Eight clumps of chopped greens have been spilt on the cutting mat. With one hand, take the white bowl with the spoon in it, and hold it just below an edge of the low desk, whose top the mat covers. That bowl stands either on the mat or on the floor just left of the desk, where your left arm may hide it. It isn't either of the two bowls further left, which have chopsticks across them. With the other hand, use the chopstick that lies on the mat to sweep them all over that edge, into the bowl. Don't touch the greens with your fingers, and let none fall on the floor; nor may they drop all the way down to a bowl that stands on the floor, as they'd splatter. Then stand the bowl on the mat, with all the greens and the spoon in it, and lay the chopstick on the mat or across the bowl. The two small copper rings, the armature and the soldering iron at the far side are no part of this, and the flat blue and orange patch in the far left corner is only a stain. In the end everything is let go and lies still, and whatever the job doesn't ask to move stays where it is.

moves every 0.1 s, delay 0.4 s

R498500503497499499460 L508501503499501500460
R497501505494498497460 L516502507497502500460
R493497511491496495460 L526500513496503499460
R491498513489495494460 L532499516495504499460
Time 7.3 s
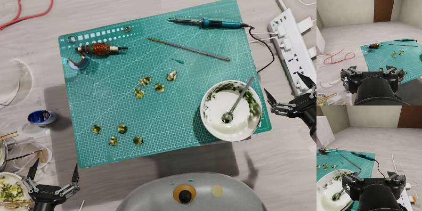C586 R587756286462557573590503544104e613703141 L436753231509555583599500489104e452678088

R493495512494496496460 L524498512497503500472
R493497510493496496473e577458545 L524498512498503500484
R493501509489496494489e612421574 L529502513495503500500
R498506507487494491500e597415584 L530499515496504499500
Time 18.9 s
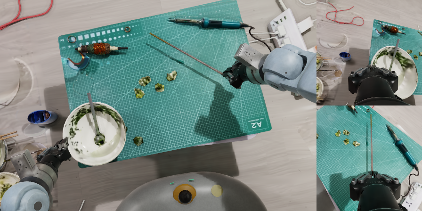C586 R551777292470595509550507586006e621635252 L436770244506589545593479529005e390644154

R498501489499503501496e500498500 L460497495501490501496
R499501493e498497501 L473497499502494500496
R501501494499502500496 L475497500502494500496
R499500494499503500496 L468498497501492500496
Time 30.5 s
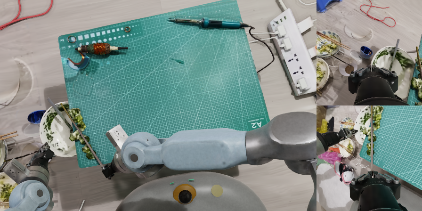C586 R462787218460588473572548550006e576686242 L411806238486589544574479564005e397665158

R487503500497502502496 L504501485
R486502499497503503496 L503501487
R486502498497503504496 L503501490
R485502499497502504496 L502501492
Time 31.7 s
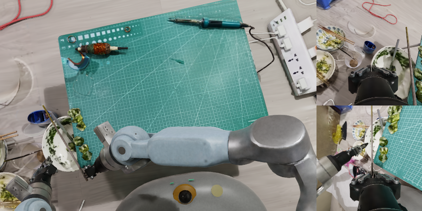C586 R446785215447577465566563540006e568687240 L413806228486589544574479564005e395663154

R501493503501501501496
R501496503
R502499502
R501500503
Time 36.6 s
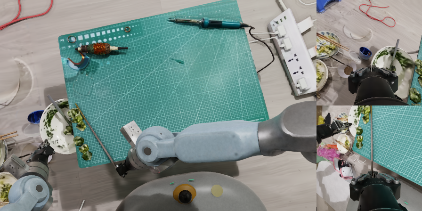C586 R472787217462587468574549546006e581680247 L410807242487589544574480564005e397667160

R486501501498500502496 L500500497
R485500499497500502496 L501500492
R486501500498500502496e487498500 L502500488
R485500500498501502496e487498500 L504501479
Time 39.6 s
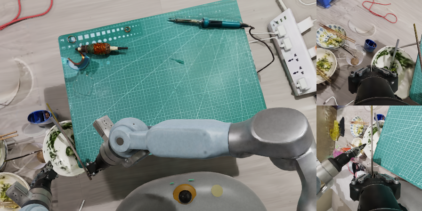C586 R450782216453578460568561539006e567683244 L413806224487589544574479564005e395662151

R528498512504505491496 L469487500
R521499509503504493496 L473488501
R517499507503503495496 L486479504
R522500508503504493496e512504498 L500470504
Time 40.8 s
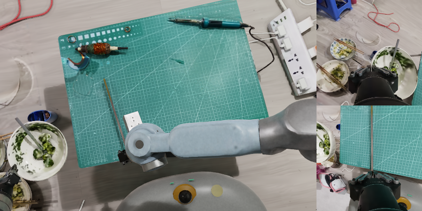C586 R481782229479596482592525530006e581678248 L392788223486589543574480564005e391642145

R521503511502502495496 L530489512
R521504512502502495496 L536493514
R516504509501501496496 L536495516
R516506509501500496496 L536498515
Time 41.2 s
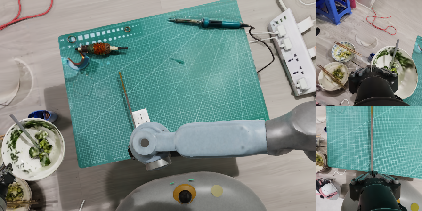C586 R491782234489599487595514527006e585679247 L394774225486589543574480564005e390633142

R516506510501500496496 L538500515
R513508508501500496496 L537500515
R508509505501500496496 L536499515e504526503
R504509503500500497496 L536499515e505528502
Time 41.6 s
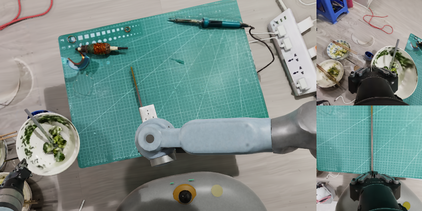C586 R498784237495599489596508525006e587679247 L405772228486589543574481564005e390635143

R502506501 L538502512
R502503500 L537502511
R500501498 L533500512
R500501498 L521499510
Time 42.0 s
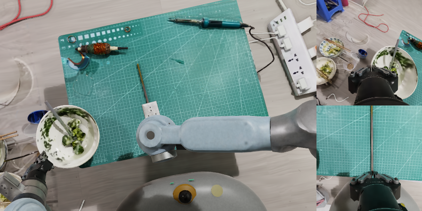C586 R503786240500600491597502525006e587678248 L419772234485589544574481564005e391644146

R500501499 L517501508
L516502506
L517502507
L513502505
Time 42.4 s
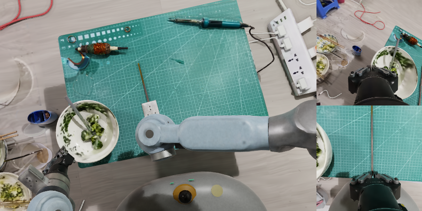C586 R504787241501600491597501525006e586679247 L434773238486589544574480564005e393656149

L510501505
L506504503
L503506503
L502507502
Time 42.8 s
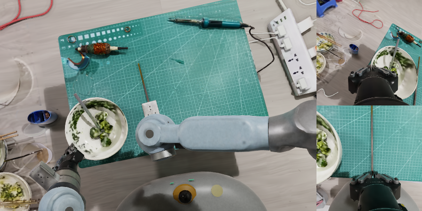C586 R504788241501600491597501525006e586679247 L440773240486589544574480564005e395661151

L502507502
L502507502e504508497
L501505501e503506497
L501502499
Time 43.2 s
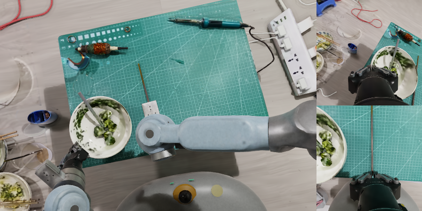C586 R504788241501600490597501525006e586679247 L442775241486589544574480564005e396663152

hold
hold
R500500500501500500522 L500500500500500500530
R500500500501500500522 L500500500500500500530
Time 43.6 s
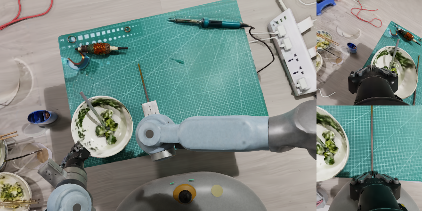C586 R504788241501600490597501525006e586679247 L443777241487589544574480564005e397666152

R500500499500500500517 L501501500500500500523
L500501499500500500507
hold
L500502499
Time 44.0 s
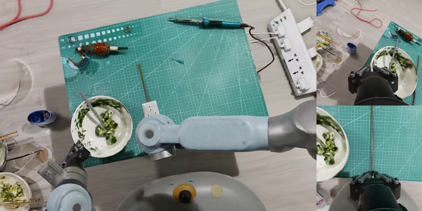C586 R503788241501600491597501525016e586679247 L443777241487589544574479564019e397666152

L500502499
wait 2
R500493500 L501494496
R500485500 L502487493
R499472503 L504477488
R499462505 L506469486
R497460504 L507467486
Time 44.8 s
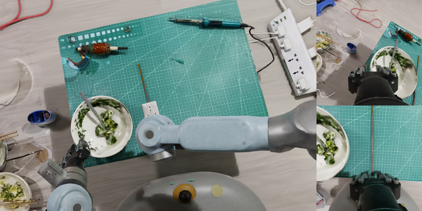C586 R504787240501600491597501525026e586678248 L443777241487589544574479564034e397665152

R497461503 L507467486
R498470503 L506475489
R498478504 L504482493
R500489502e500489506 L502490496
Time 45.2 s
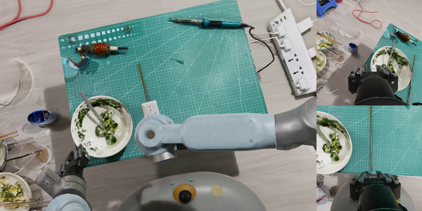C586 R504777240502599490597500525026e588675250 L444768236486589544574480564034e394659149

R499495503e499491505 L500496499
R501498503
hold
hold
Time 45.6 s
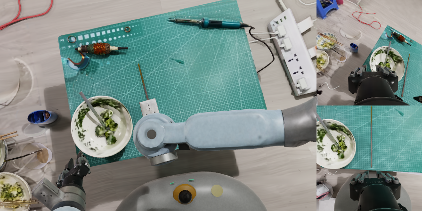C586 R504767240502600490597501526026e589671252 L446759232487589544574479564034e393653147

hold
hold
hold
hold
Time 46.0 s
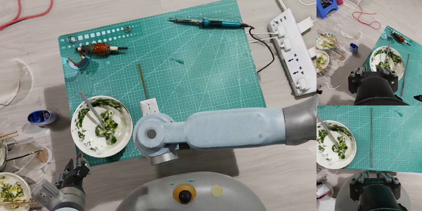C586 R503765241501600491597501526026e589669253 L446758232487589544574479564034e392652147

hold
hold
hold
hold
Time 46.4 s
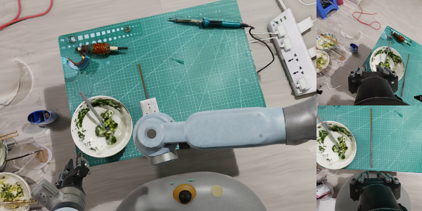C586 R503765241501600491597501525026e589668253 L446758232487589544574479564034e392652147

hold
hold
hold
hold
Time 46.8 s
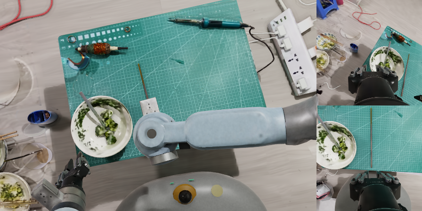C586 R503765241501600491597501525026e589668253 L446758232487589544574479564034e392652147

hold
hold
hold
hold
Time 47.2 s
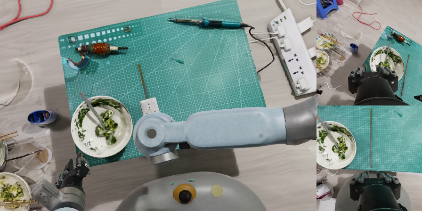C586 R503765241501600491597501525026e589668253 L446758232487589544574479564034e392652147

done
